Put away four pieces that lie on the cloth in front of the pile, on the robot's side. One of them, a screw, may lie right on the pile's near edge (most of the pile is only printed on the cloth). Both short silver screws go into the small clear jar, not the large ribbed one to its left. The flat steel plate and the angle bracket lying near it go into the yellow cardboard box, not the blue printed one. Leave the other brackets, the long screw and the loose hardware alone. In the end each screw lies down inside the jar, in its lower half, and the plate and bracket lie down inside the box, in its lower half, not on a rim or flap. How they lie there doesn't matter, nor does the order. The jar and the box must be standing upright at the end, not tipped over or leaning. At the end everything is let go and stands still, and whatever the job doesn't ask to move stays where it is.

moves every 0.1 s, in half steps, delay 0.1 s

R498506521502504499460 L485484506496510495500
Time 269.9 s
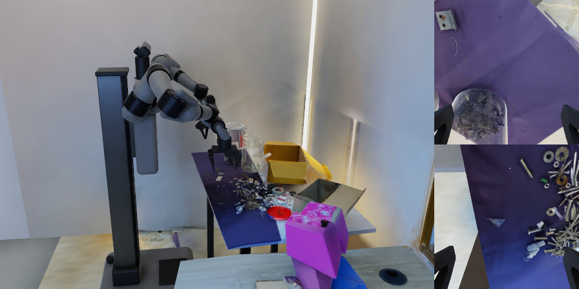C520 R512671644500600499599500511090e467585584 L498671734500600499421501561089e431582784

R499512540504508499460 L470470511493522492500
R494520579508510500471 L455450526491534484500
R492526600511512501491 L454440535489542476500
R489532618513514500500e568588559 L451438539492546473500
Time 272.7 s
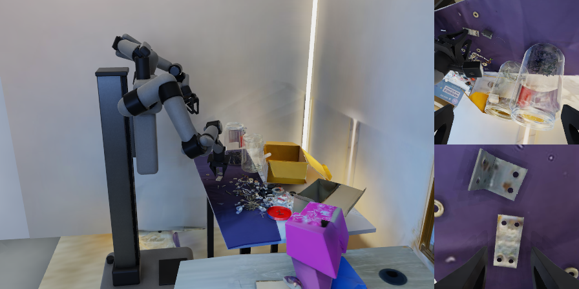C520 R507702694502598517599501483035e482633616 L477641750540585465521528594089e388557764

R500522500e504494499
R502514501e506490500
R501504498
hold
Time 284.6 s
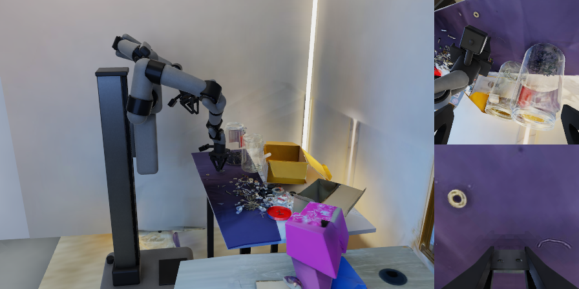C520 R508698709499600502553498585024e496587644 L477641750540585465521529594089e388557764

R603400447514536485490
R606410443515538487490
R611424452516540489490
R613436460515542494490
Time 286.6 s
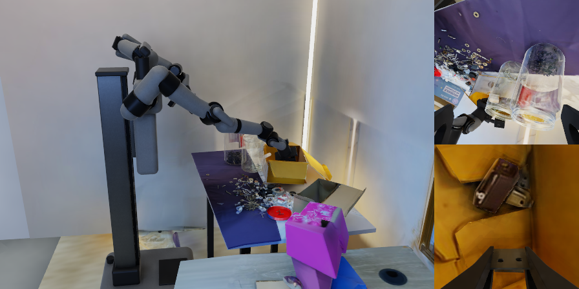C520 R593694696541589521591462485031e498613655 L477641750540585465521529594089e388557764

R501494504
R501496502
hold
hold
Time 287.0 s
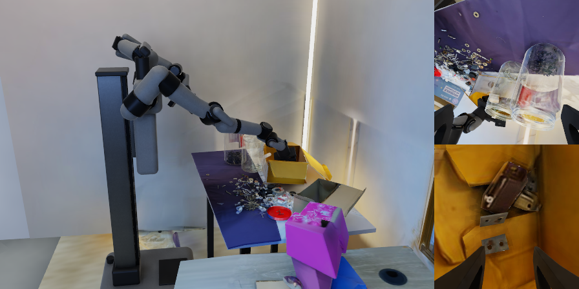C520 R592694697540589522591462485040e498613655 L477641750540585465521529594089e388557764

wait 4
R498484499493490504500
R494468500487478506500
R496450499485470506500
R498446492483468507500
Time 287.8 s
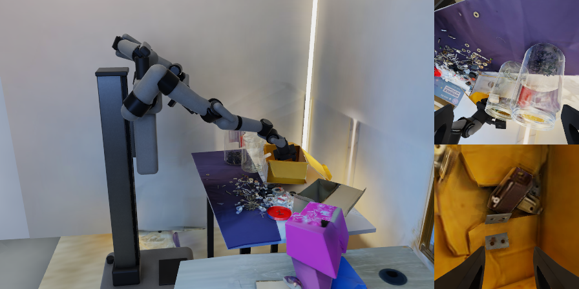C520 R591690699535591521594465497040e499609655 L477641750540585465521529594089e388557764

R495448483483466507500
R489450483483464507500
R483448478483456507487e506470448
R481444478485450505487e505472438
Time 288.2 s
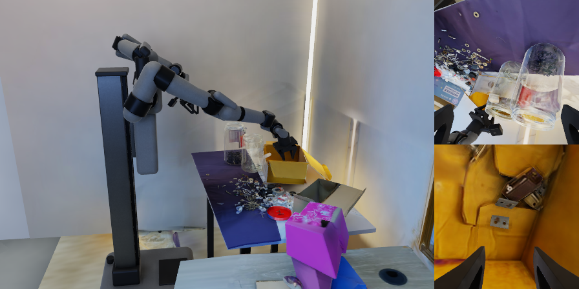C520 R588681697524595518592472525037e500600652 L477641750540585465521529594089e388557764

R471452473485448505493
R465462467484448503500
R459470466485448500500
R454476472487448500500
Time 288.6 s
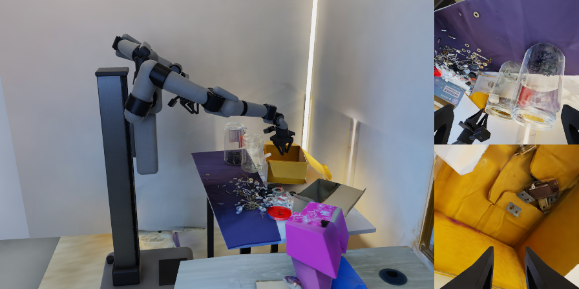C520 R581672693516597516576478561025e500594640 L477641750540585465521529594089e388557764

R449484476487452500500
R446490474487452498500
R443494475489452497500
R443498475489452497500
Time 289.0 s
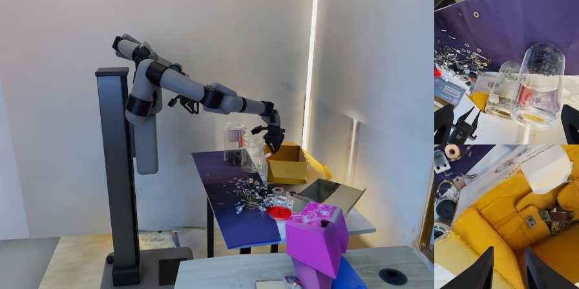C520 R570669689511599513549484585025e498589631 L477641750540585465521529594089e388557764

R443504475491454497500
R440506480491454497500
R433512478491452497500
R431516479491450497500e488492466
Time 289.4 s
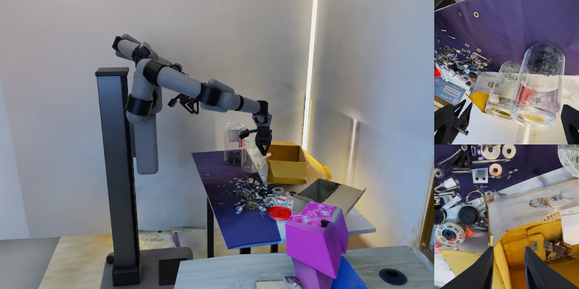C520 R557670685509599509518489598025e496585624 L477641750540585465521529594089e388557764

R419526474489444499500e488496466
R410536470490440501500
R398548466488438503500
R400546467490438503500
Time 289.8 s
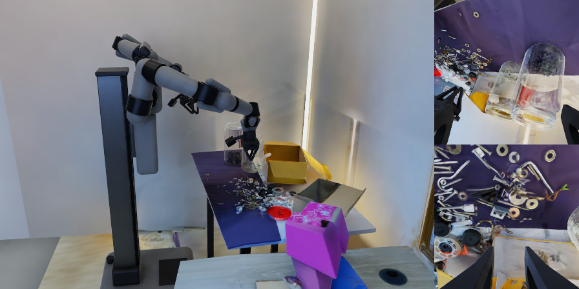C520 R539676681506600505477496597025e493584618 L477640750540585465521529594089e388557764

R400552467491438505500
R398558466493438506500
R410576470495446506500
R419592474496456507500
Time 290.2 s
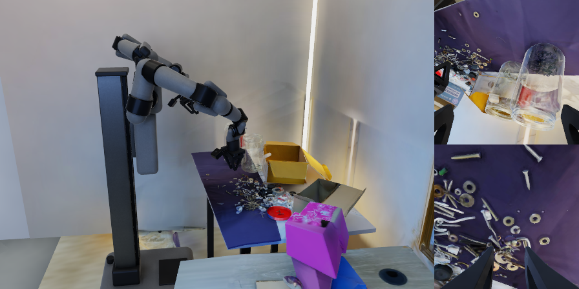C520 R520686674503600501438501578025e492586614 L477640750540585465521529594089e388557764

R452582487497476505500
R479568498499492504500
R498536507
R503512503
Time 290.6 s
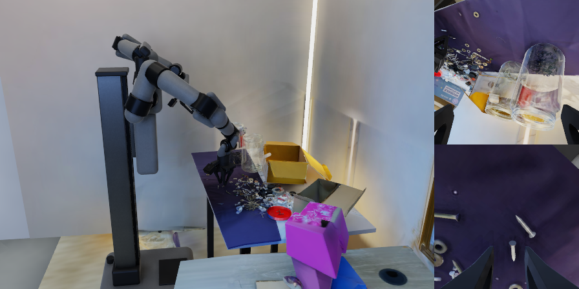C520 R511701671499600499427500568025e492594614 L477640750540585465521529594089e388557764

R502500506
R504500505
R504500505
R502500506
hold
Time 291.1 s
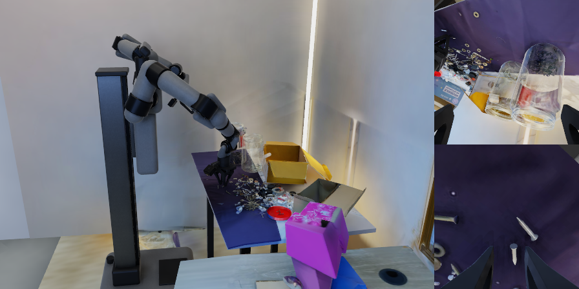C520 R511702671499600499427500568025e492595615 L477640750540585465521529594089e388557764

hold
hold
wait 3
R502504508500502500500
R504506513500506500500
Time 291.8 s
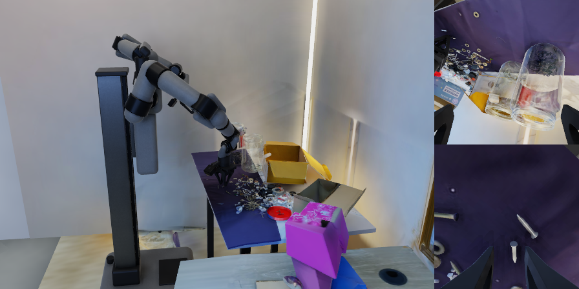C520 R511702672499600500427500568025e492595615 L477640750540585465521529594089e388557764

R504510513500508500500
R498514509498508501500
R498516501
R498516501
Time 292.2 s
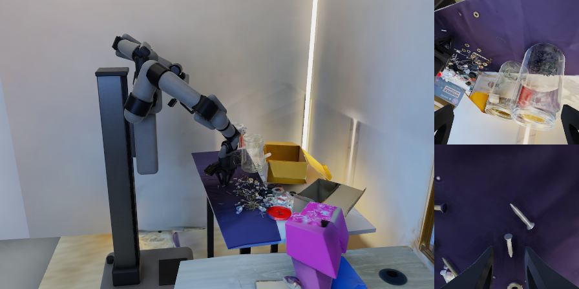C520 R512704674500600500429500571025e493597617 L477640750540585465521529594089e388557764

R499510498500500500475
R499506498500500500475
R499504496500500500488
R497502497
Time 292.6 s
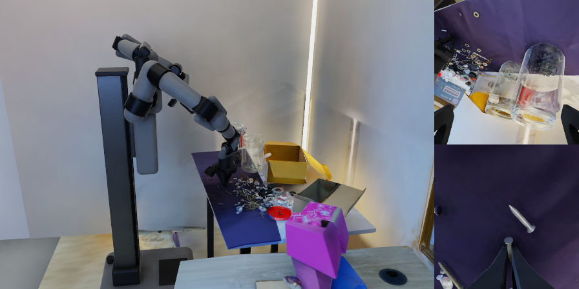C520 R513705674500600500430500571004e493598617 L477640750540585465521529594089e388557764

R497502497
R497502497
R497502497
R497502497
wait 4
R504474505500504500497
R507446510500506500497
R526412530499516498497
R544390550499528496497
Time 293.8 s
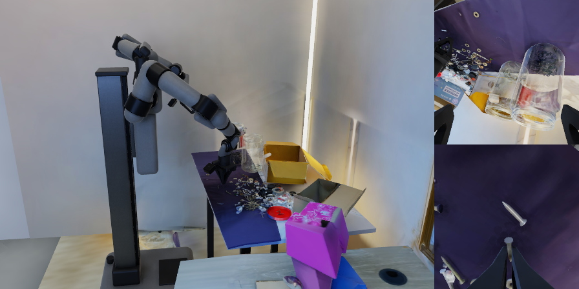C520 R513697676499600500435499576004e493593617 L477640750540585465521529594089e388557764

R552384562499534496497
R551388568499536498497
R556392575499538498497
R560396574499540496497
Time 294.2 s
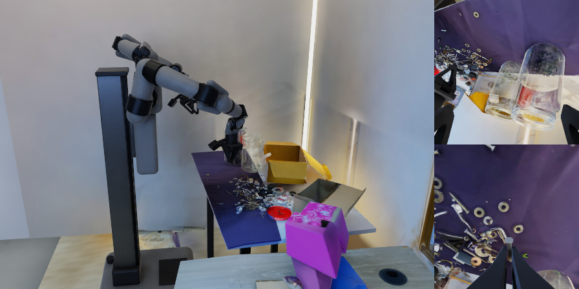C520 R521678687498600500455499589004e494584621 L477640750540585465521529594089e388557764

R559402580499540498497
R559408585499540498497
R560424589499540498497
R554438592500538500497
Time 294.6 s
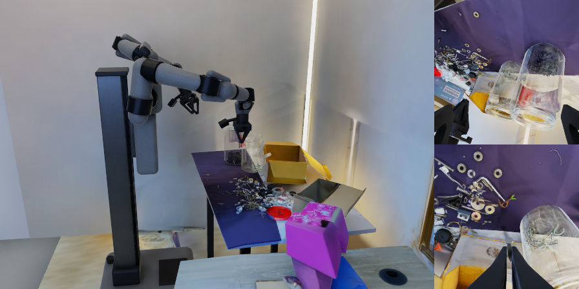C520 R535660702500600500484500599004e496579632 L477640750540585465521529594089e388557764

R553464593500536500497
R551484593500534500497
R527516569499520502497
R509538543499508502497
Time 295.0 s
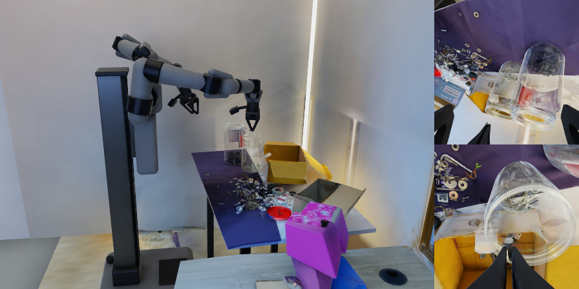C520 R547653719501600501511499599004e497581647 L477640750540585465521529594089e388557764

R501528518
R500510506
R501496502
R503494503
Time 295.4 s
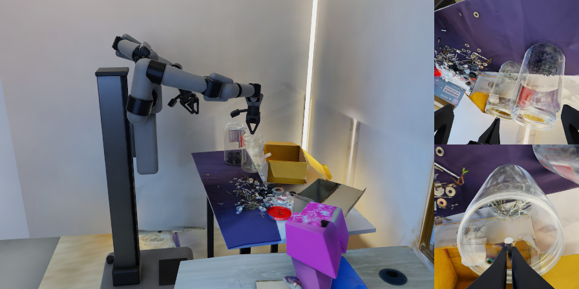C520 R547658723499600500514500599004e498585653 L477640750540585465521529594089e388557764

R501494504
R501494502
R501496502
hold
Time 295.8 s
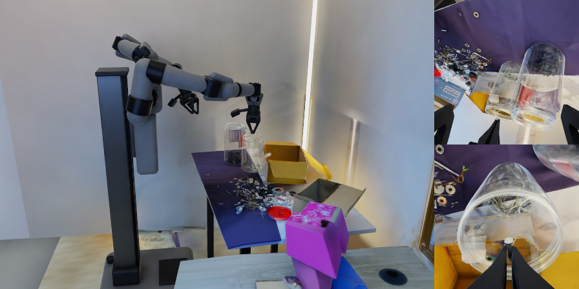C520 R548657723499600500514500599004e498584653 L477640750540585465521529594089e388557764

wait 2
R501524502
R504550501
R501570502
R496576501
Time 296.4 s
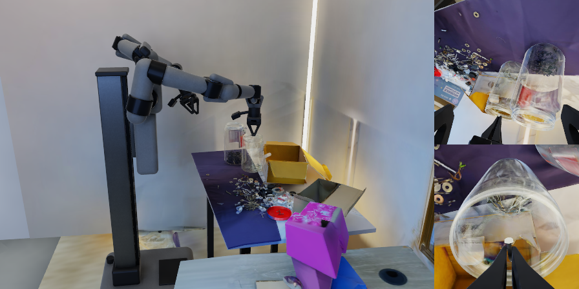C520 R549662723501600499514501599004e498587655 L477640750540585465521529594089e388557764

R494568502
R493562504
R495536504501500502514
R493514504502500501508
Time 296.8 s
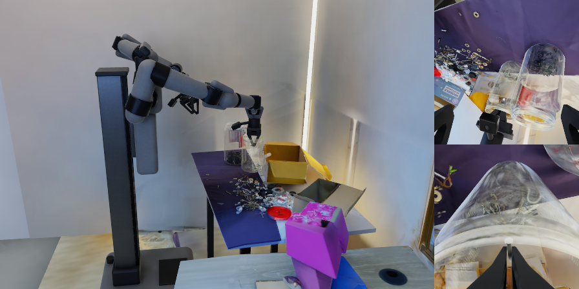C520 R549675722500600499514501599005e498593658 L477640750540585465521529594089e388557764

R497500503502500499506
hold
hold
hold
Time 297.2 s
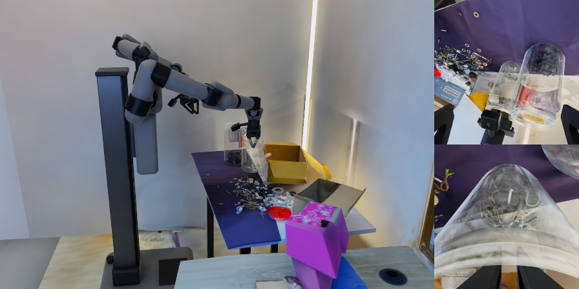C520 R549675723500600499514501599012e498594658 L477640750540585465521529594089e388557764

hold
hold
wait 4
R500476500
R500450500
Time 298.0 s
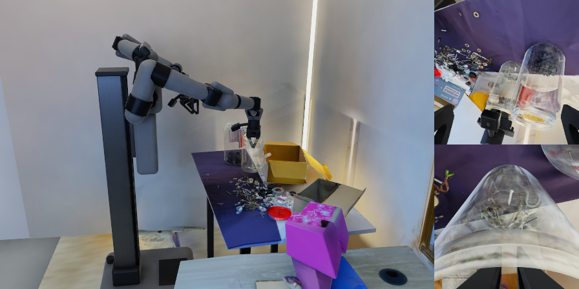C520 R548675723499600501515500599012e498592657 L477640750540585465521529594089e388557764

R504428499
R505422496
R499430488498506499514
R492438481499510498514
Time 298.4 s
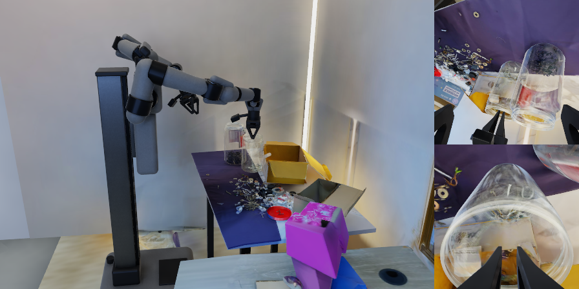C520 R548662724500600501515499599015e498587653 L477640750540585465521529594089e388557764

R478462461499524498509
R468484441500538500500
R463498432504544499500
R466502433504546499500
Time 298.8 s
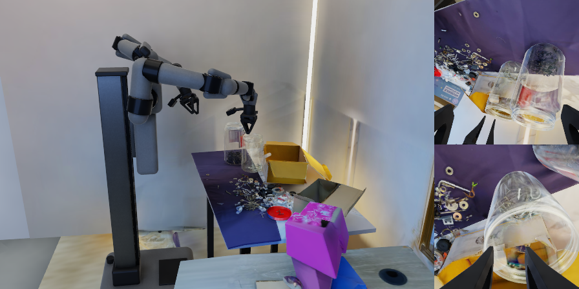C520 R541656717500600502534498594026e497579642 L477640750540585465521529594089e388557764

R462510436504544499500
R462516442504544499500
R454532436504550501500
R450542431505554503500
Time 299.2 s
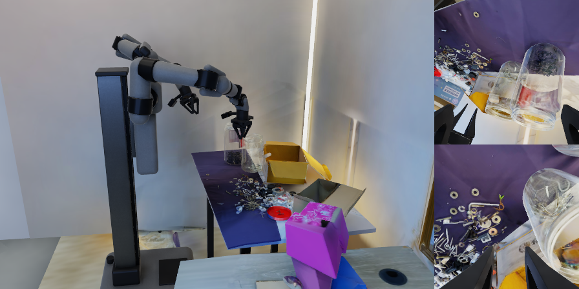C520 R533659705501600505563495578026e493574629 L477640750540585465521529594089e388557764

R443556427504556505500
R444562431504558505500
R440574430504560507500e498566442
R438578433504558507500e494586437
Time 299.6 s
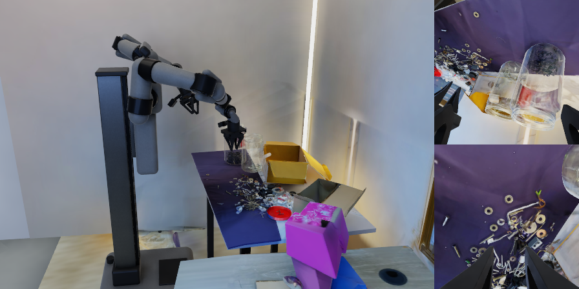C520 R522669691503600507589494546026e491578618 L477640750540585465521529594089e388557764

R436588431505560511500
R437590435507560510500
R446602443505548509500
R452610452501536510500
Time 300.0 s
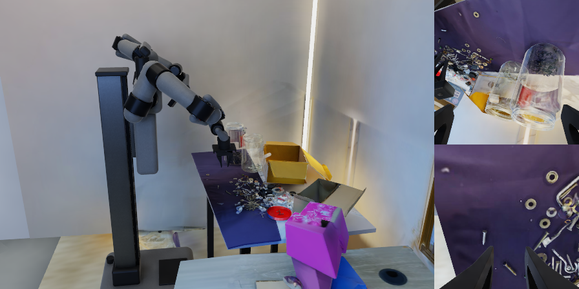C520 R511685678503599510600497506026e489596607 L477640750540585465521529594089e388557764

R472588477502520506500
R491566492501508502500
R502534501
R506512507
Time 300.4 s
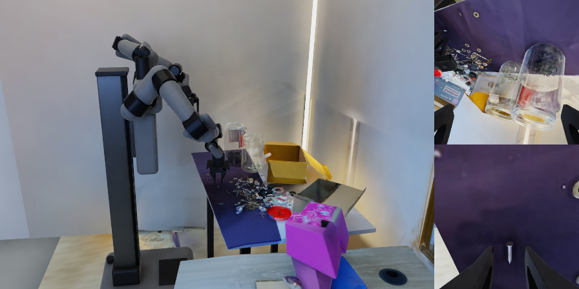C520 R506701673500599510600501493026e485609603 L477640750540585465521529594089e388557764

R505502509
R504502507
R504502505
R504502505
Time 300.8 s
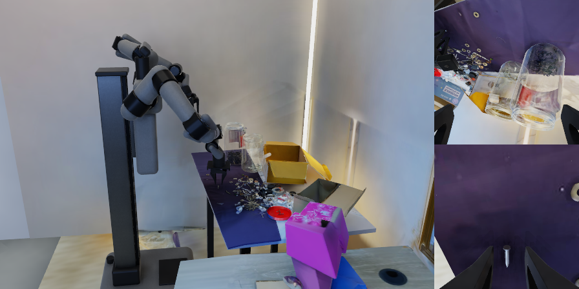C520 R506701674500599511600501493026e485610604 L477640750540585465521529594089e388557764

R503502503
hold
hold
hold
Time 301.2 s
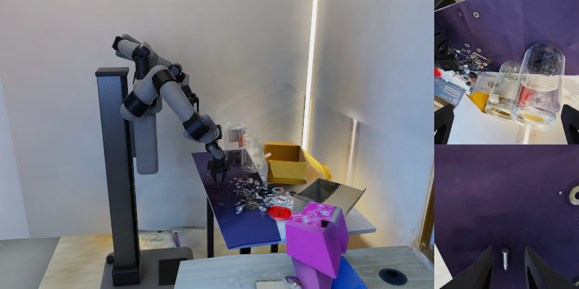C520 R506702674501599511600500494026e485610604 L477640750540585465521529594089e388557764

hold
R496502493
R494504485
R495504483
R495504483
R494504493
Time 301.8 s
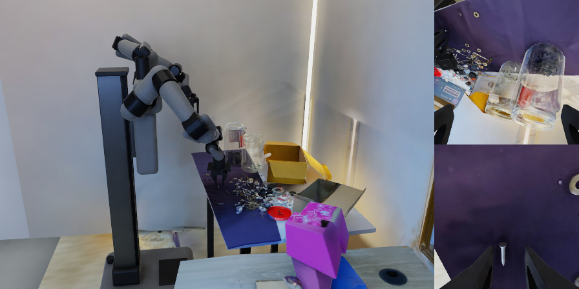C520 R507702672501599511600500493026e485610603 L477640750540585465521529594089e388557764

R495504497
R496502499
hold
hold
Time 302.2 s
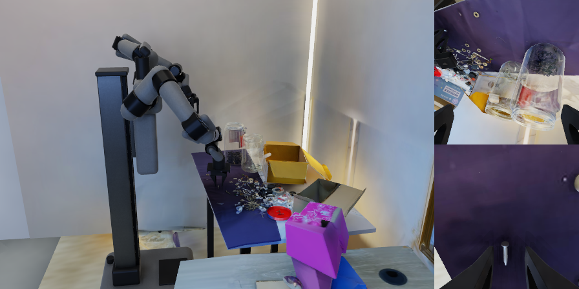C520 R506703671501599511600500493026e484610602 L477640750540585465521529594089e388557764

hold
R496504499500498500500
R490508503
R492510502
R497508503
R499504504500500500475
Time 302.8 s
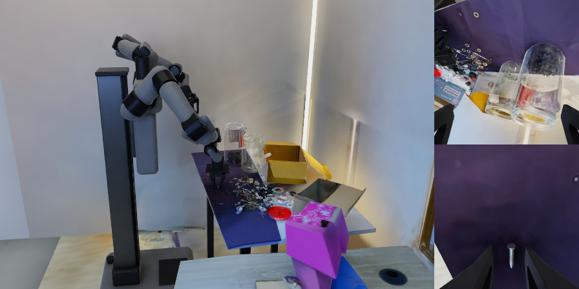C520 R505704671501599511600500494026e484610602 L477640750540585465521529594089e388557764

R501502504500500500475
R502502499500500500488
hold
hold
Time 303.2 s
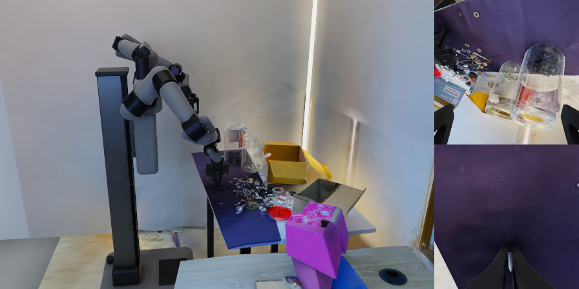C520 R504704672500599512600500494005e484611602 L477640750540585465521529594089e388557764

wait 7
R504474505
R510448512
R529414535498502501496
R545394560
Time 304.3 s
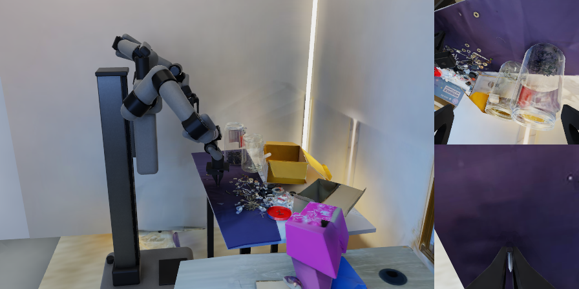C520 R506700672500600509600500493005e485608603 L477640750540585465521529594089e388557764

R555388580500500500496
R550394583499500502496
R555400586498502501496
R558400583498502501496
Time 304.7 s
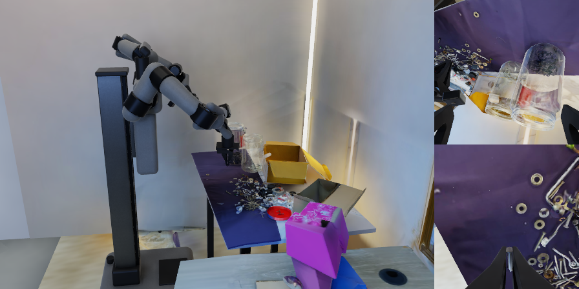C520 R518680685501600507600500491005e493601614 L477640750540585465521529594089e388557764

R555404588498500501496e530412600
R558406591496500501496e518400609
R564412596498500499496
R563424600498498499496
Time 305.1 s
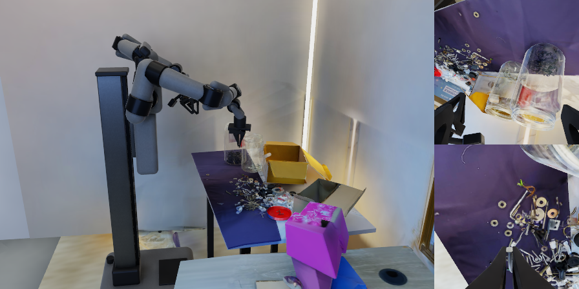C520 R532662700500600504599501487005e498587633 L477640750540585465521529594089e388557764

R560444597498498499496
R560458597496498499496
R543494587e468490631
R526524574498496501496
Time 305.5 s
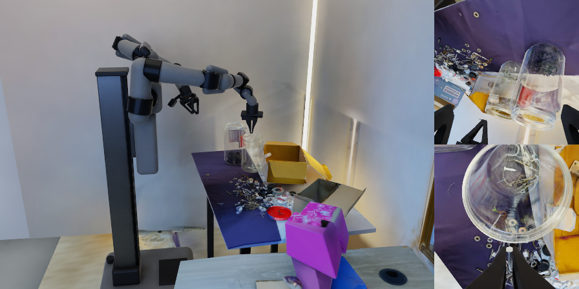C520 R547654716500600501599500485005e495578657 L477640750540585465521529594089e388557764

R503550545
R488566524
R487572512
R493570506
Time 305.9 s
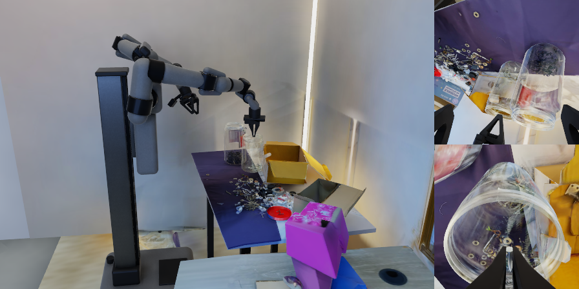C520 R549663723500600500599500486005e492583670 L477640750540585465521529594089e388557764

R494562508
R491556513
R491530513502498501514
R491510511502498501507
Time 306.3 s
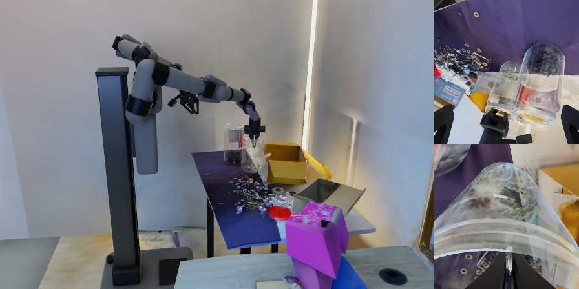C520 R549675722499600499599501486006e492590672 L477640750540585465521529594089e388557764

R495496512502498499505
R497496509
R497496509
R497496509
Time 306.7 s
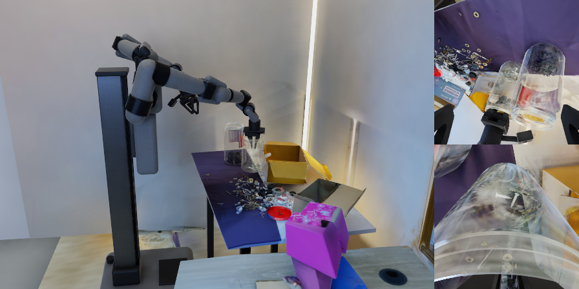C520 R549676722499600499599501486012e492591673 L477640750540585465521529594089e388557764

R498496507
R498496507
R497498505
R497500503
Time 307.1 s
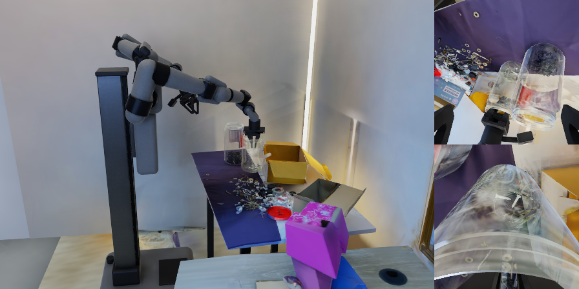C520 R549676722500600500599500486012e492591673 L477640750540585465521529594089e388557764

hold
hold
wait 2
R500472500
R500446500
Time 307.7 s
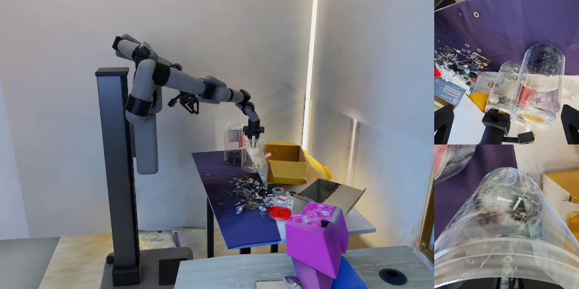C520 R549675723499600500599501487012e492590672 L477640750540585465521529594089e388557764

R503422497499500498540
R503416495500500500540
R497422484498502501540
R491430478498502501540
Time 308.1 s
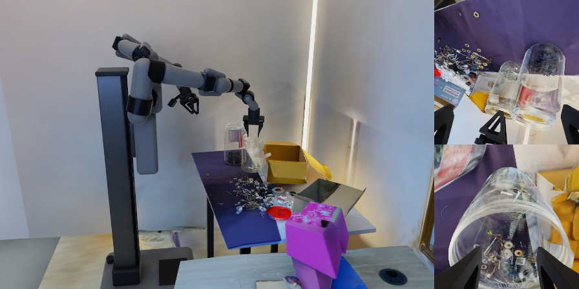C520 R548660724500600501599500487051e492582668 L477640750540585465521529594089e388557764

R462448451498500501533
R442460423498502501517
R452474416
R471482429
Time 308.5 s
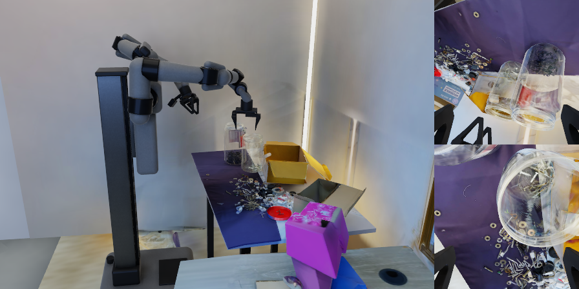C520 R538650716499600501599501489089e494574655 L477640750540585465521529594089e388557764

R487492462
R494498487
hold
hold
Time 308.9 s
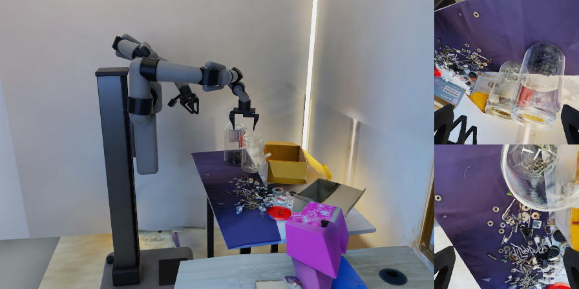C520 R536649709500600500599500487090e495573646 L477640750540585465521529594089e388557764

hold
hold
hold
hold
